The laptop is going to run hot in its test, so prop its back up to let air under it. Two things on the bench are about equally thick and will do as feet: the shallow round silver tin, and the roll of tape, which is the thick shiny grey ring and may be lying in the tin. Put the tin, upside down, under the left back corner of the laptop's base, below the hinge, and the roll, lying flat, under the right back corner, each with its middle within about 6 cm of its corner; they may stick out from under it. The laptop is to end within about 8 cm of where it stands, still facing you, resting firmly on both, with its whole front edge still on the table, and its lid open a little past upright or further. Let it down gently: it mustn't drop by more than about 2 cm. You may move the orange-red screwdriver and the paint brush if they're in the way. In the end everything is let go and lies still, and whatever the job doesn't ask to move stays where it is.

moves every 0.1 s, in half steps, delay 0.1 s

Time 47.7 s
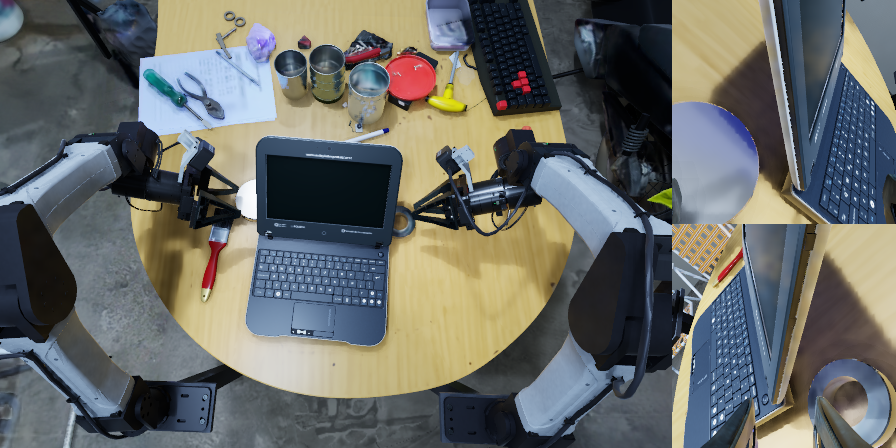C575 R537657299410544494527566570031 L456662305590544497529436429097

L498486496
L498496498
hold
L500504498
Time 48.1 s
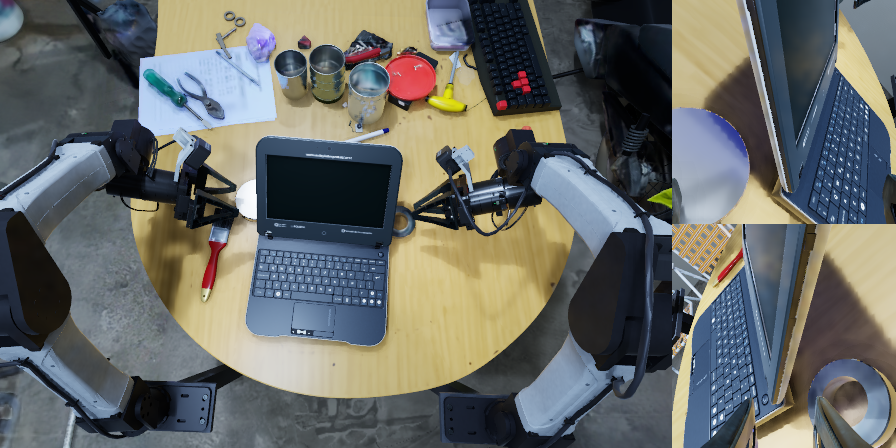C575 R537657299410544494527566570031 L456659305590544498529436429097

hold
hold
R480512495500500500513 L518516497500500500495
R465522493500500500513 L534526494500500500495
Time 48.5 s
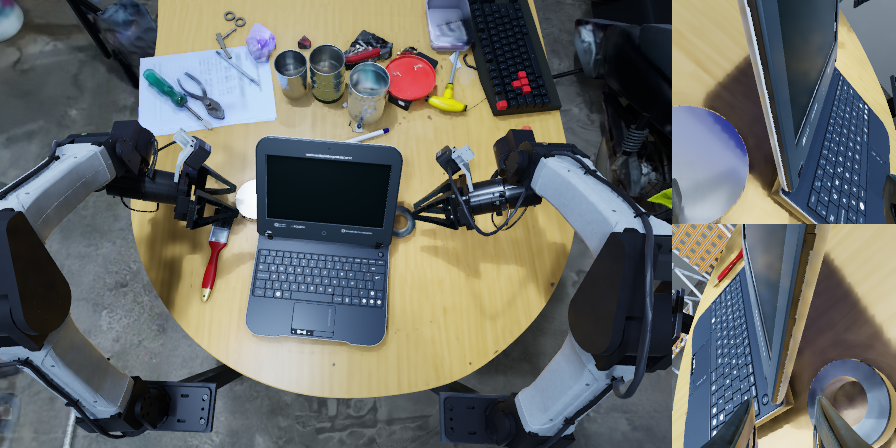C575 R537657299410544494528566570034 L456660304590544498530435430097

R457528489498500500507 L544530495502500500490
R463516489 L536516505508502499490
R468506496 L533506514512502499490
R474502500 L527502518512500499490
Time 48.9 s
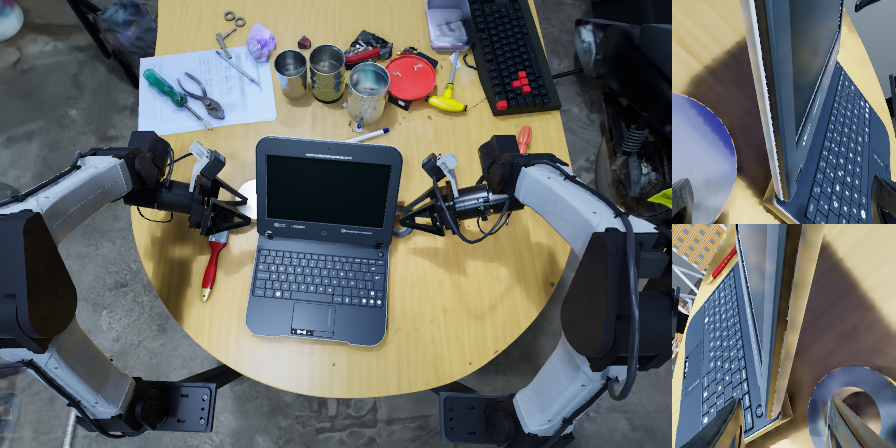C575 R532662298411544492528567568043 L461665301590544495530432433084

R474502498 L529504512510500499490
R472498496 L527504510510500499490
R474494496504500504500 L527502510510500499490
R478492498506502504500 L523500512510500499490
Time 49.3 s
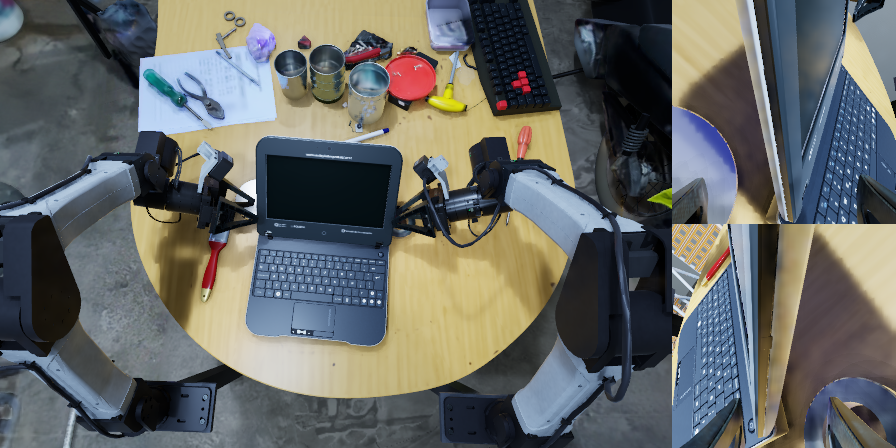C575 R529665298411545493529568568043 L463666302590544496530433432072

R480490497506502504500 L523500514510500499490
R478486498506500504500 L525500512510502499490
R482480499506500504500 L521498511510502499490
R486476499508498503500 L515496511510502499490
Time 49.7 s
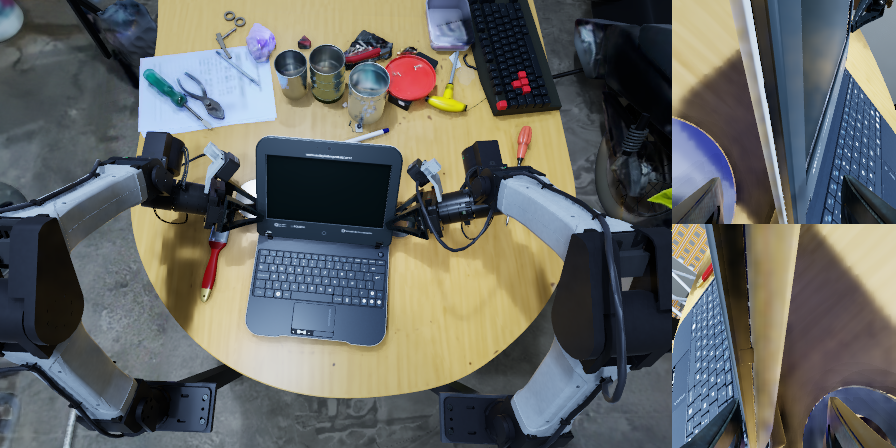C575 R526667298411545493529568567043 L466668302590544497530433432056

R492476497506500504500 L509496509510500499491
R494476496506500504500 L507494510508500499495
R494478494506498504500 L507494508508502499500
R494476494506498504500 L507492510510502499500
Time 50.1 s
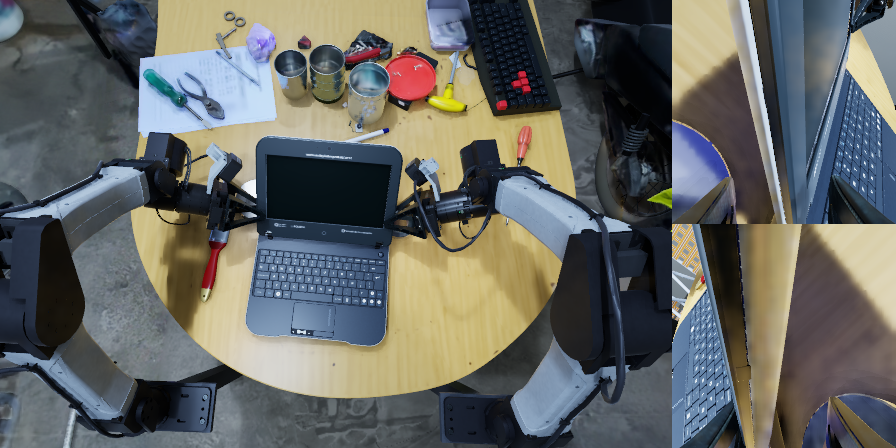C575 R526668298411545494529568567043 L467668302590544497531433433046

R494478496506498504500 L507494510508502499500
R494486496 L507494508508502499500
R496494496 L504494506
L502496506
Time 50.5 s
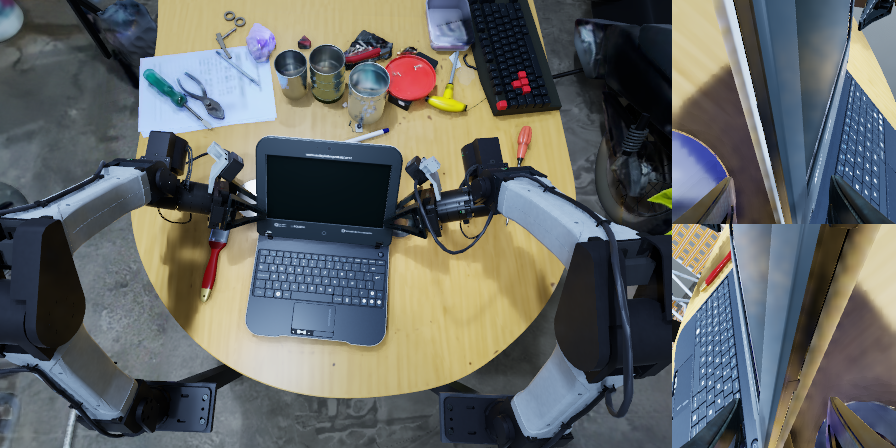C575 R525665298411544495529566569043 L467668302590544498530435430046

L500496504
hold
hold
hold
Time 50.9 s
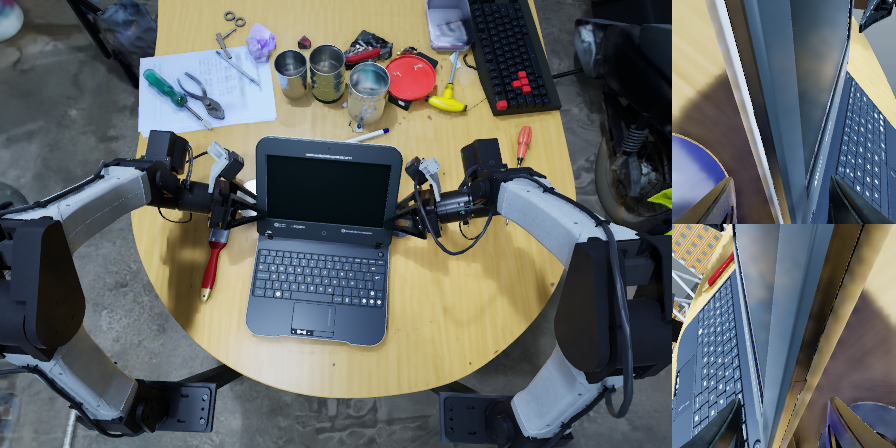C575 R525664298410544494528566569043 L468667303590544498530435430046

hold
hold
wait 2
R500502500498500500493 L500500498498500500493
R500500500500500500493 L500500500498500500493
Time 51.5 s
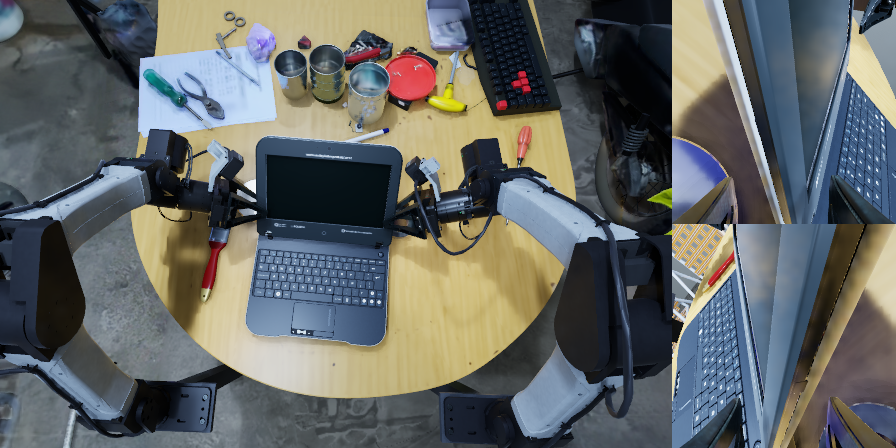C575 R525664298410544494528566569042 L468667303590544498530436429044

R500502500500500500486 L500500500500500500486
R500502500500500500486 L500502500500500500486
R500502500498500500486 L500504498498500500486
R500502500498500500486 L500504498498500500486
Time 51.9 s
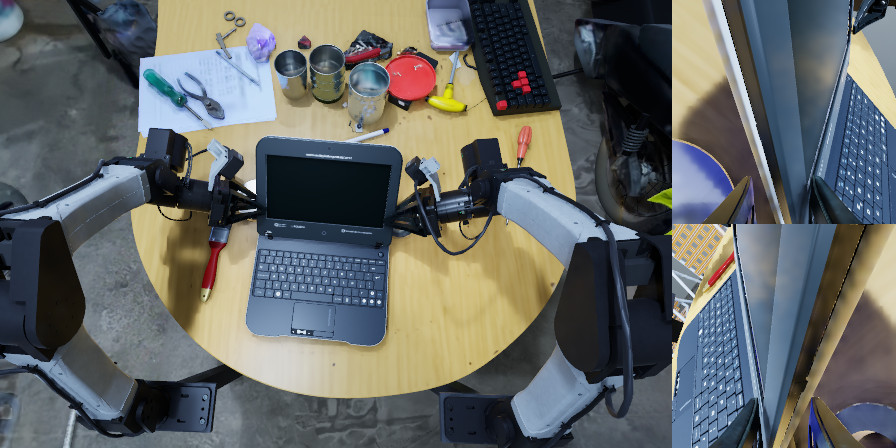C575 R525665298410544495528566570024 L468667303590544498530436429026

R500498498498500502487 L500502498498500500486
R500498498500500502487 L500504498500500500487
R500502500502500500488 L500506498500500502487
R500502500502500500493 L500506498500500502493
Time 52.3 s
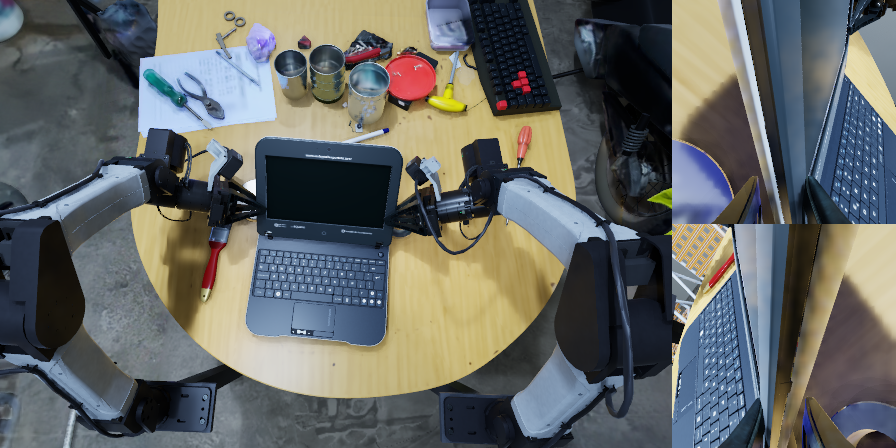C575 R525664298410543495528567568021 L468666303590543498530435430022

R500502500502500500493 L500506498500500502493
R500502500502500500493 L500506498500500502493
L500506498
L500506498
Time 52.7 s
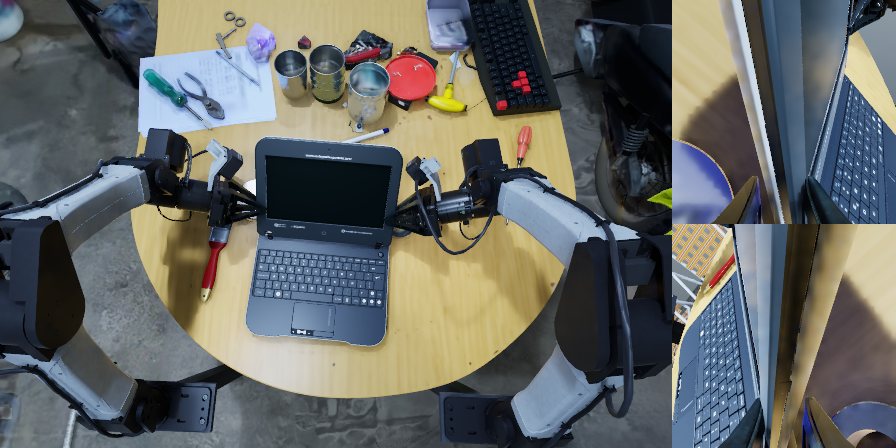C575 R525664298410543495528567568021 L468666303590543498530435430022

L500506498
R500482494506498498490 L499486492506500502490
R499464488510498497490 L499468486510500501490
R499446482516498497490 L499448480514500501490
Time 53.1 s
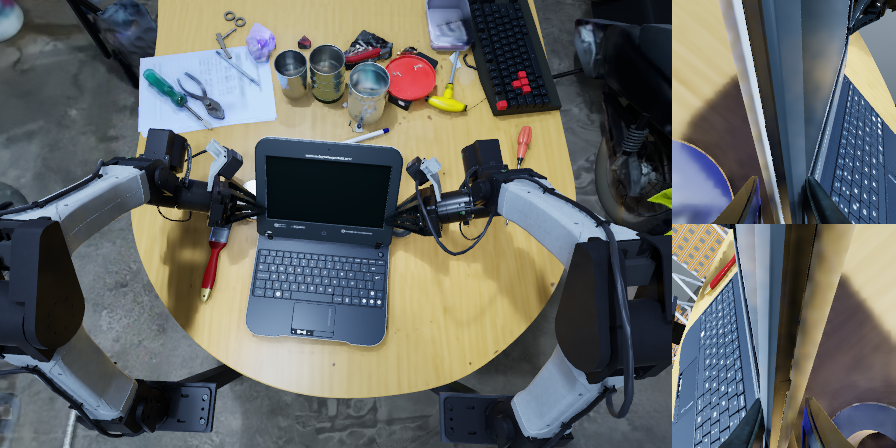C575 R525664297410543495528567569020 L467666303590543499530436429022

R499432480520500497490 L499434480518500501490
R499432486518500497490 L499434484516500499490
R499436492514502497490 L499440490514500497490
R503452518506504498490 L503456514510502497490
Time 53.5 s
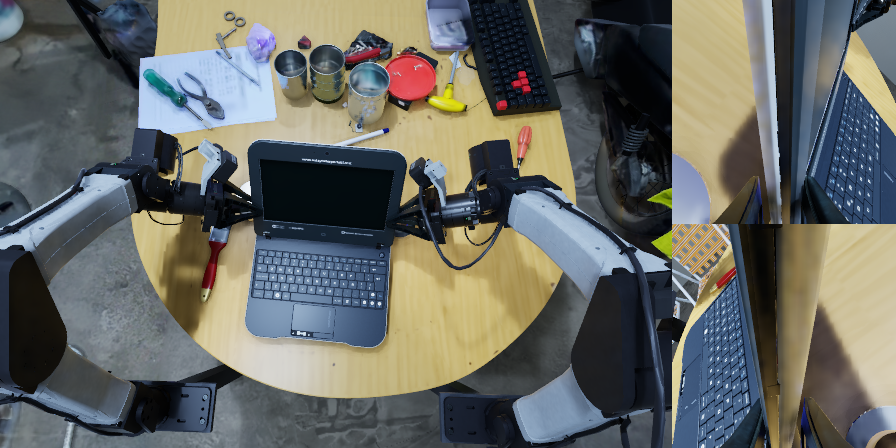C575 R525657294410544498528559576019 L467659300590544502530442424021

R507462538 L507466536506502496490
R508466556502506500490 L510470551
R511470565500506500490 L510476559502502496490
R510480557498506500490 L512486551
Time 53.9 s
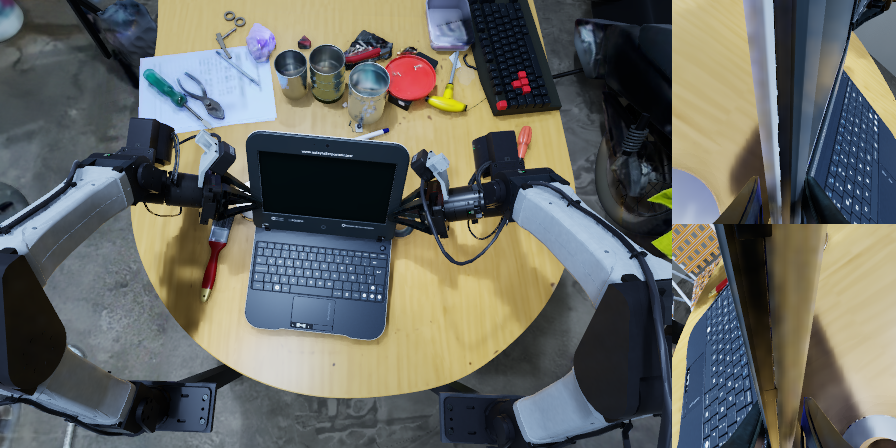C575 R525654298411545500528556578019 L468656304590544503529446421021

R507484544496506500490 L511488539
R506482534496506500490 L510488531
R506480532498506500490 L510486529498502496490
R506480532498506500490 L508484531
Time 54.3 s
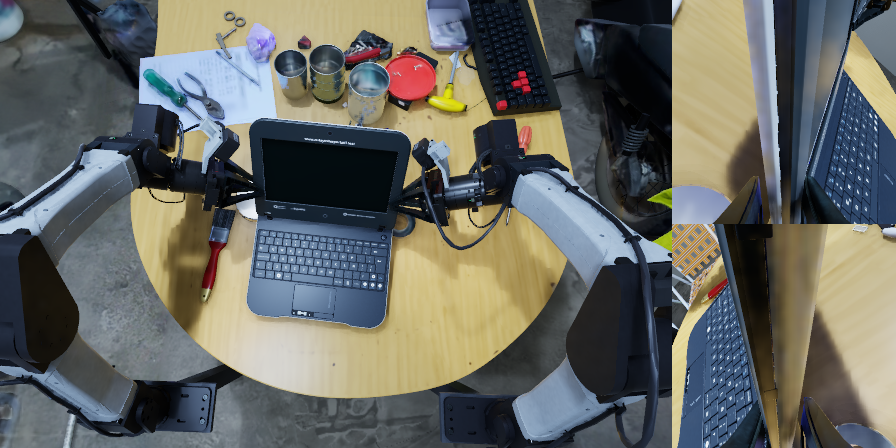C575 R526654302411545500529557577019 L468656309589545502529445421021

R506480532498506500490 L508484531
R506480532 L506486530
R504480530 L504486528
R504482526 L504486524
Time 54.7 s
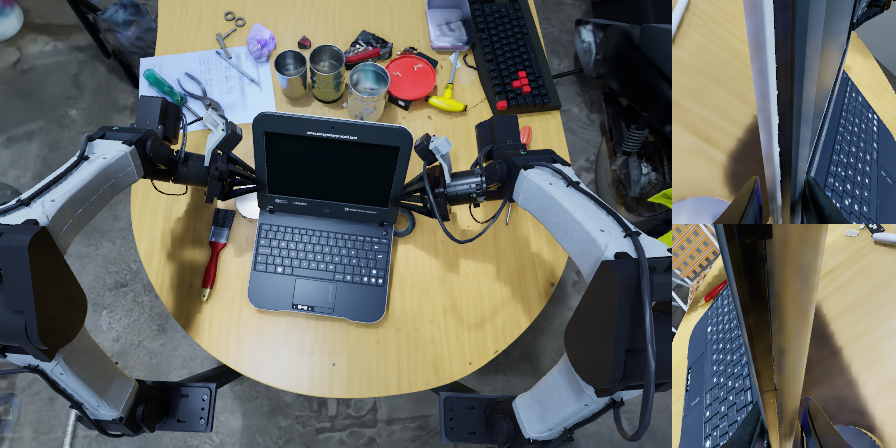C575 R527654304411545501530557577019 L469656312589545500528445421021

R504482522 L503486520
R503480520 L503486518
R503480520 L503486516
R503480520 L503486516
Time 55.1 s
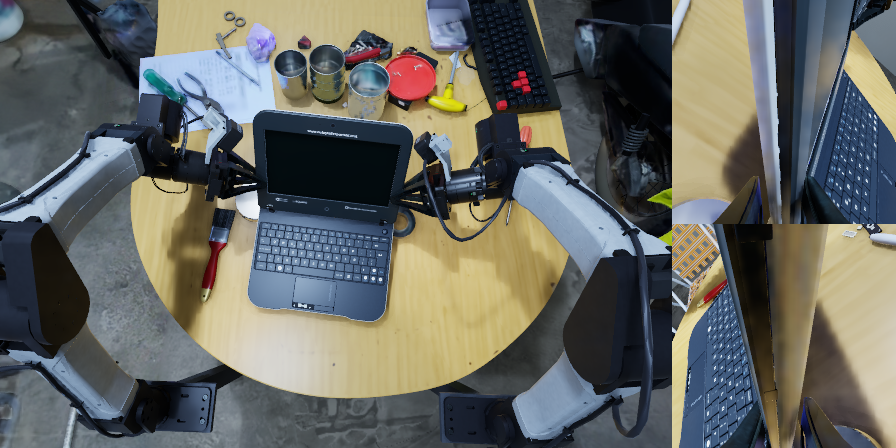C575 R527654305411545501530557577019 L469656313589545500528445421021

R503482516 L503488514
R501488510 L503492508
R500492504 L502496502
R500496502
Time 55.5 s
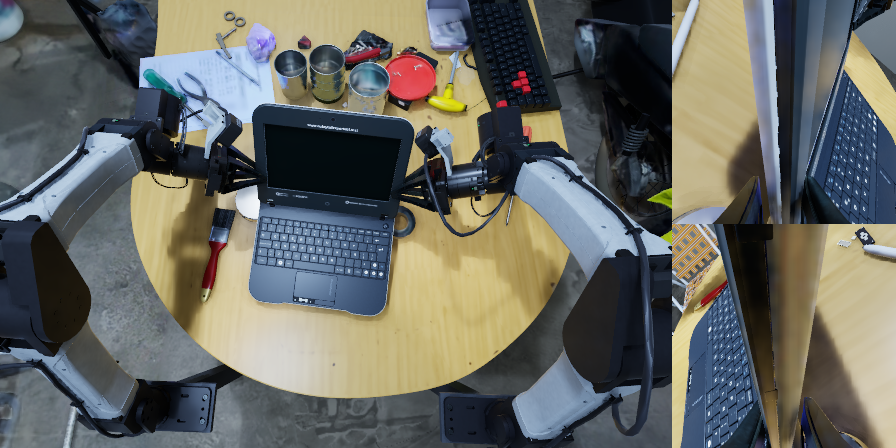C575 R527652307411546502530555578019 L469654315590544501528446420021

R500496502
R501506508 L502508506
R499514510 L505516510
R501516510 L503518510
R499518508 L502518506
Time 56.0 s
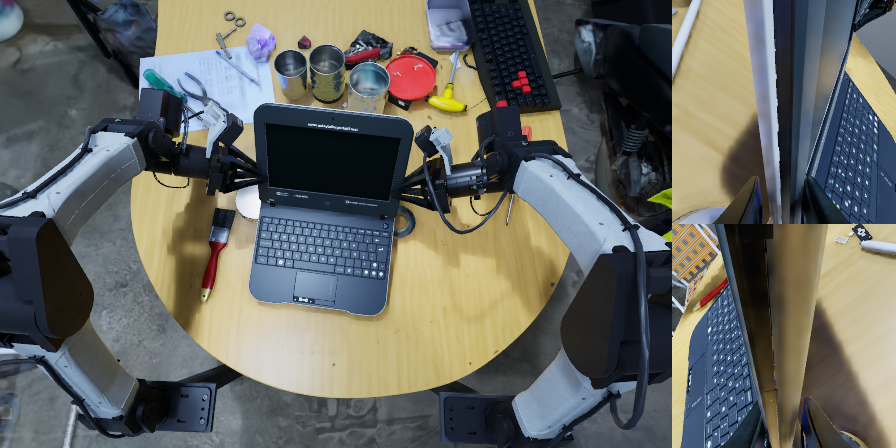C575 R527653307411546502531557576019 L470656316590544501528444422022

R498518506500500504490 L502516504500502498490
R498516504 L502516502
R498518504500500504490 L502518500
R498520504 L500518498502502500490
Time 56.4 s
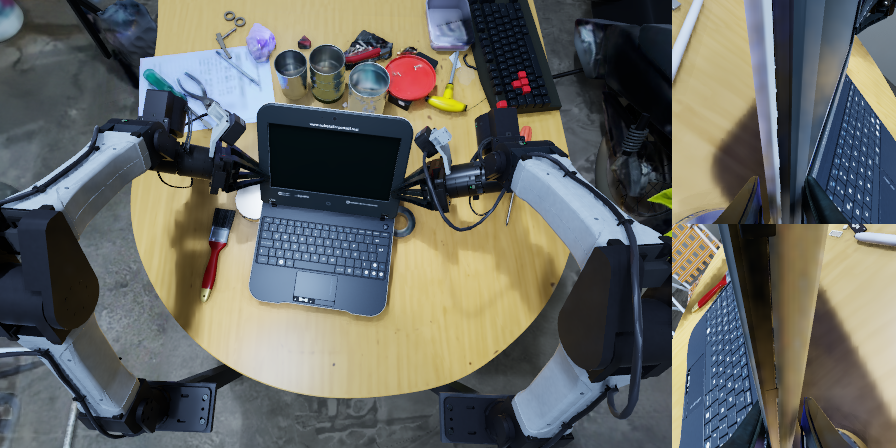C575 R527655308411546501532560574019 L470658316590544500528442424022

R498518502 L500516496
R498518502502498504490 L500518496
R498520500 L500518494502504500490
R498518500 L500518494
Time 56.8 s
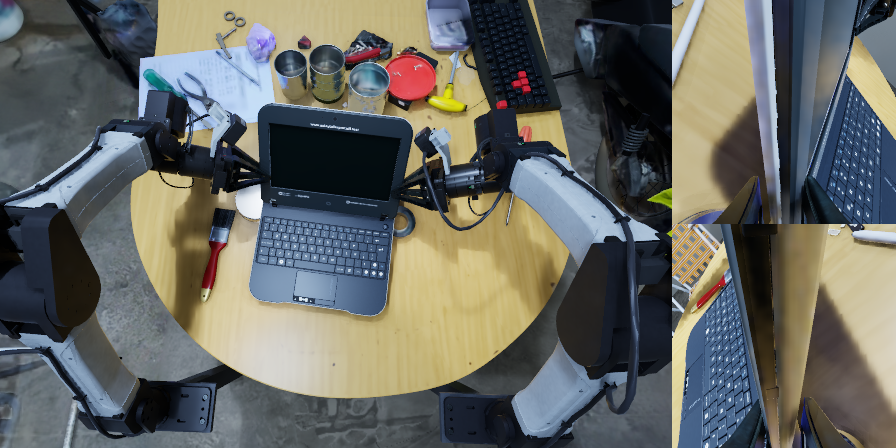C575 R527656308411546501532560573019 L470659317590543500529441424022

R498516500 L500518494
R498516500 L500518494
R500514500 L500518494
R500514500 L500516494
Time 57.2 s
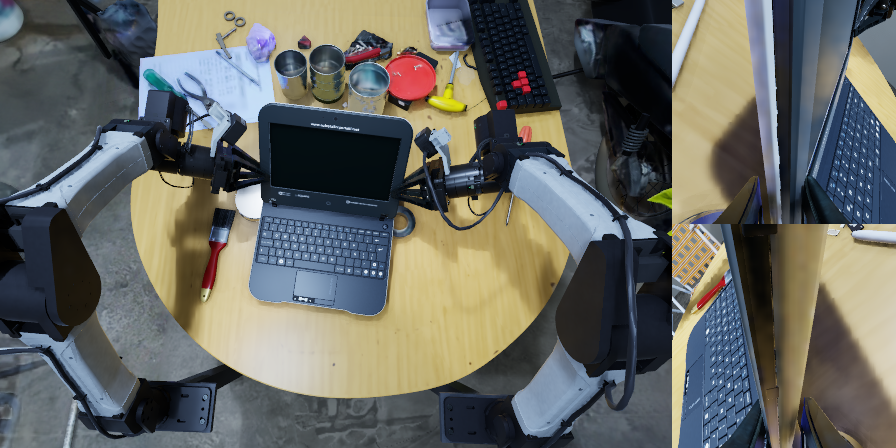C575 R527657309411545501532561573019 L470659317590543500528441424022

R500514498 L499516492
R500512498 L497516492
R500512498 L497516492
R500512498 L497516492
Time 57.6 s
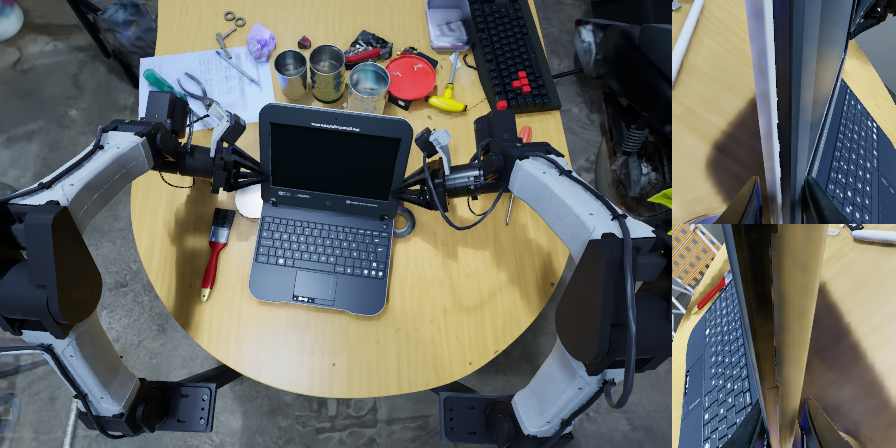C575 R528657309411545501531561573019 L470659317591541500527441424021

R500510498 L497516492
R500510498 L497514492500502506490
R500510498 L498514494500502506490
R500512498502498498532 L498514494500502506530
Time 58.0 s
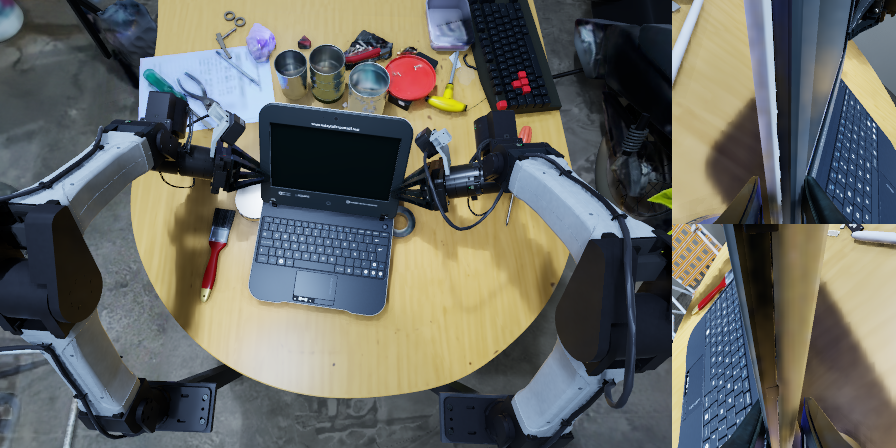C575 R528657309410544501531561573019 L470659317591541500526441424021

R500512498502498498532 L498514494500502506530
R500512496502498498521 L498512496496500506520
R501512492 L496500500494496502500
R501510490 L496492504496494500500
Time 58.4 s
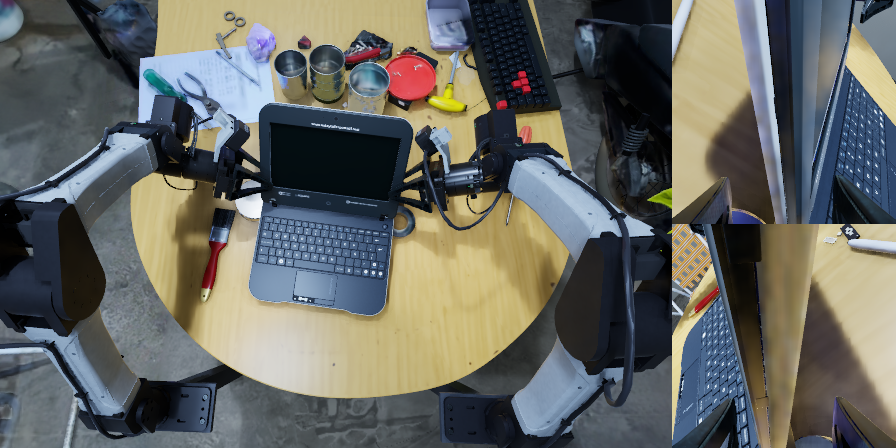C575 R527657310410543503531559574049 L471662316590543498525444421049

R501510488 L496490504496494498500
R501508490 L496488504
R501506490 L499484508
R523494492 L478474508
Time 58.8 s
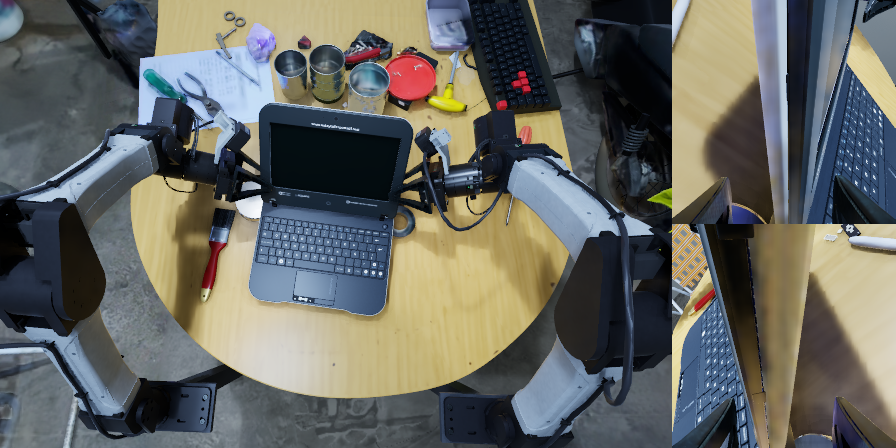C575 R527658310410544502531560574049 L470663315590544498527441424049

R544482495 L456464507
R560464498 L438448507
R573448505 L428436507506502500500
R568442501 L438438499
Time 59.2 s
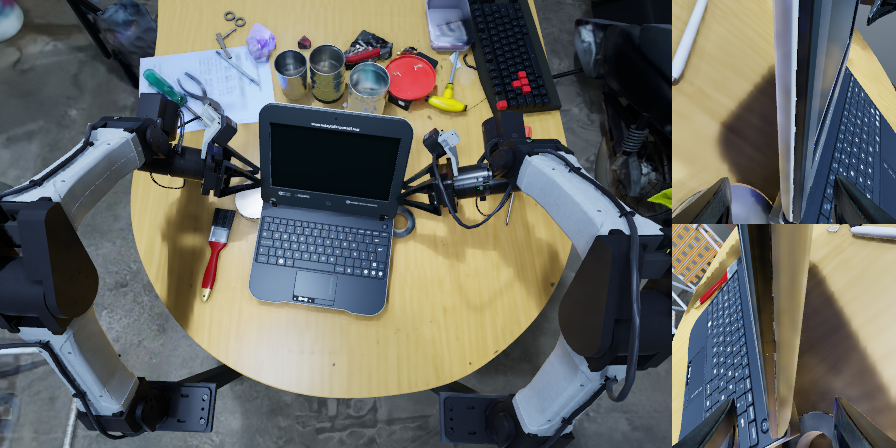C575 R533656309410544501530560574049 L464659317590544500529442424049

R558446494 L447444490
R533464490 L468474480496506498500
R517480487494496498500 L484494479492506499500
R507492489494498498500 L497508484492504499500
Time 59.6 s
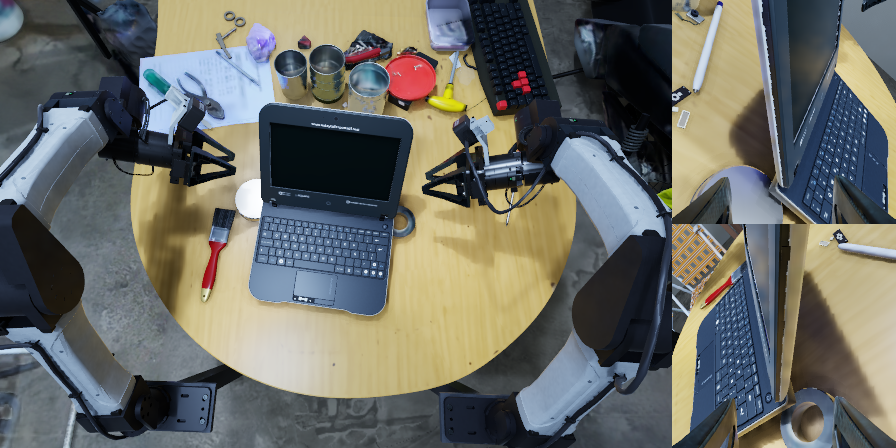C575 R541648309410544502531559575049 L456649318590544501528444422049

R506494496 L499510490494504498500
R506494500 L500508496
R504494502 L500508496
R504494502 L500506498
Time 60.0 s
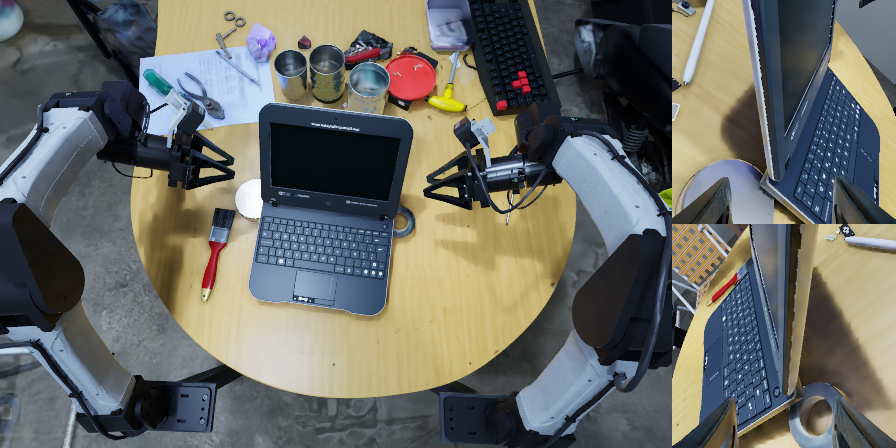C575 R541648308410544500530561574049 L456650316590543499527442423049

R502496502
hold
hold
hold
